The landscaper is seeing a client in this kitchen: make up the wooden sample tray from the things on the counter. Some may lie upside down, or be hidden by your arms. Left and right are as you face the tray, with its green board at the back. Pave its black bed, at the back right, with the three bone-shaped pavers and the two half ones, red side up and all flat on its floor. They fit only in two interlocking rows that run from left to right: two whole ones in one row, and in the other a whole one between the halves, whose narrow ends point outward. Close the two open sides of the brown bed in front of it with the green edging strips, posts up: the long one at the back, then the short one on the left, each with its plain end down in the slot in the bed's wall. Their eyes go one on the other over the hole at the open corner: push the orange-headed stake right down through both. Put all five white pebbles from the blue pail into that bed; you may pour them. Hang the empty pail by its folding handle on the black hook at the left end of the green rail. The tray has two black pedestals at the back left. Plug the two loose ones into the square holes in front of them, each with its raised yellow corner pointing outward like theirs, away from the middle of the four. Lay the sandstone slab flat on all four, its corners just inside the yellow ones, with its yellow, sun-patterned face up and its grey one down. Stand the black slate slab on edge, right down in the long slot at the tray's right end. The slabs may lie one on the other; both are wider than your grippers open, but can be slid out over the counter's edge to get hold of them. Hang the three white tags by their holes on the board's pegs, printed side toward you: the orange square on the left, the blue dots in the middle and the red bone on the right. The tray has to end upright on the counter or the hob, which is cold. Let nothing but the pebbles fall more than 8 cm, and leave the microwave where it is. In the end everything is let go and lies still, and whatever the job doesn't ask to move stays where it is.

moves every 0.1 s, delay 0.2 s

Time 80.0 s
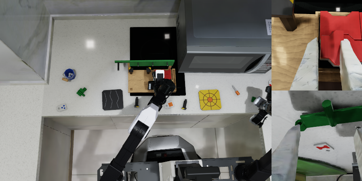C574 R670825324527592529422503562057 L533826365499557582600501501021

L500504500
L500504500
L500504500
L500503500
L500503500
L500503500500500500514
L500503500500500500511
L499504499499500500508
L500502499
hold
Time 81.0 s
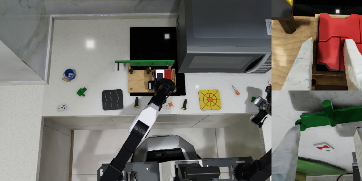C574 R670825324527592529422503562057 L533826366499556583600500501031

hold
L499501499
hold
L499495495
L498489491
L498480487
L501472487
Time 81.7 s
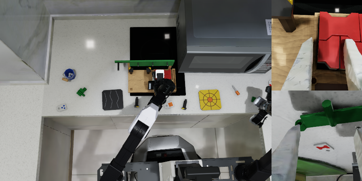C574 R670825324527592529422503562057 L532826364499558582600501501031

L502475493
L503480500504500499500
L501488502503499499500
L500491502503499499500
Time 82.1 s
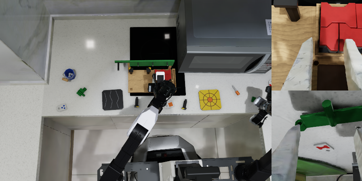C574 R670825324527592529422503562057 L533821361499559581600501500031

L500490502503499499500
L500490502503499499500
L501492502
L501494502
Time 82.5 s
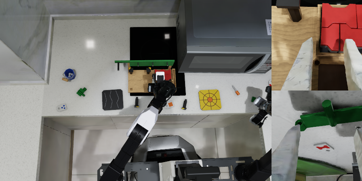C574 R670825324527592529422503562057 L532822360498559581600502501031

L501495501
L501497500
hold
hold
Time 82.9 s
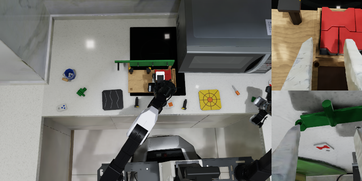C574 R670825324527592529422503562057 L532820361499558582600501501031

hold
hold
R502509500500499500469
R504519500500499500469
R505522499499500500482
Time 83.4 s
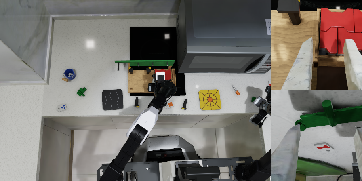C574 R670825324526592530421503561045 L533820361499557582600501501031

R504521499
R503517500
R502516500
R501510500
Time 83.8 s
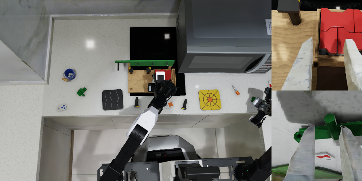C574 R671833325527592530421503561028 L533820361499557582600501501031

R500505499
R500502498
R500502498
R500503498
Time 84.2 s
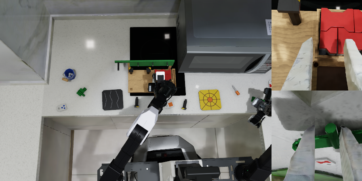C574 R672834325527592530421503561028 L533820361499557582600501501031

R500503498
R500502498
R500502499
R499502499499500500472
R500502499499500500472
R500501499500500500486
R500500499500500500488
R500500499500500500488
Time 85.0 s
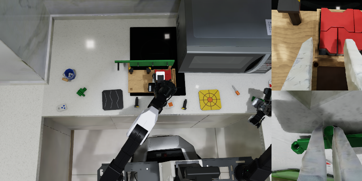C574 R672835325526592530421503561013 L533820361499557582600501501031

R500500499500500500488
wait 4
R498487499500501500490 L487500498498504510525
R495474500501502500490 L474501496497508519525
R475464500508512502490 L455501492493512529512
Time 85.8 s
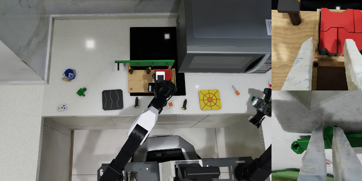C574 R672835325526592529421503561013 L532820360499558582600506498043

R458456506516521502490 L439502490490515536500
R441457506520521504490 L433501489488517538500
R436460503522521506490 L433502487486518537500
R435461502523520508490 L432503487483519535500
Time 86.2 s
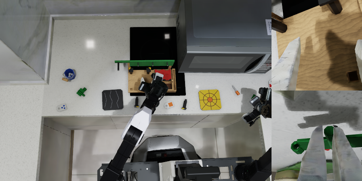C574 R660823324531589535444488582013 L513819356487563576581551472055

R434461502524519511490 L432503487481520534500
R433463504525519515490 L432501487481521532500
R433464505526519517490 L433502486480522530500
R433468510526518521490 L432502486478523527500
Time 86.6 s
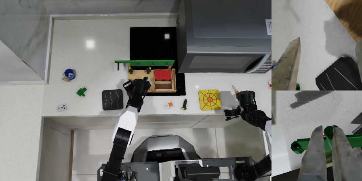C574 R636812324532580550481454586013 L487820351475572565532569436055

R431473512526516524490 L432502486477524525500
R432480515524516527490 L432501487477524523500
R429484519524516531490 L433499488477525521500
R430491522521515532490 L435500488478525517500
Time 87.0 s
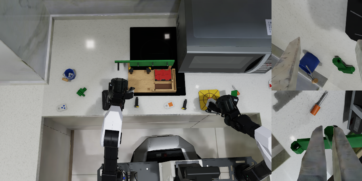C574 R612802328524570568527428564013 L462821345467580550477545414055

R430497523519513533490 L437502488478524515500
R433504526517513534490 L450508491483517510500
R435509528515512534490 L463511495489510505500
R437512530513511534490 L477515497494505502500
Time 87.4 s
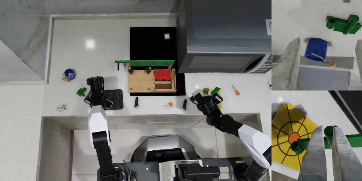C574 R587800336510558581574441533013 L438820340463585538441511420055

R437513531512511535490 L487517499
R437513531511510537490 L494513500
R437514531510509537490 L498508499
R442515528508508535490 L499504498
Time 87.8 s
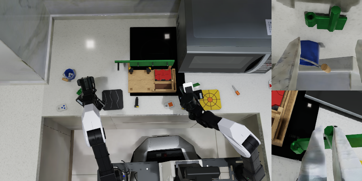C574 R563803348498546589598485510013 L433824340463586536437506423055

R445516526507506533490 L499504498
R462518514504503520490 L499504498
R477520504502500508490 L499503498
R487517498501499503490 L499503499
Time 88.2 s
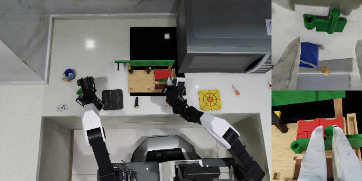C574 R545809357489536593596527501013 L433824340464586536437506423055

R490508498502500503490 L499502499
R493499498502500503490
R494495498
R494493498
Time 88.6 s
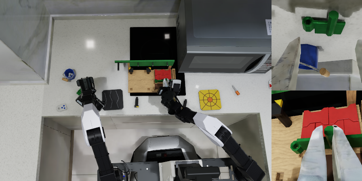C574 R543815357489536593596527500013 L432825340464586536437505423055

R494493498
R494493498
R494493498
R495494499
R497495499
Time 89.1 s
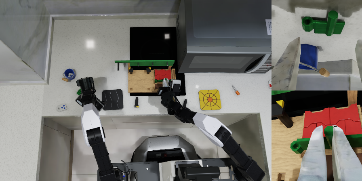C574 R542815357489536593596528501013 L432825340464586536437505423055

R499496500
R500497501
R500498501
hold
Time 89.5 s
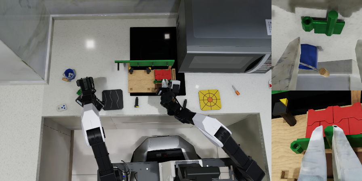C574 R541815356488535593596529501013 L432825340464586536437505423055

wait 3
R501500502500500499490
R501501504500499498490
R501502503
R501503501
R500503500
hold
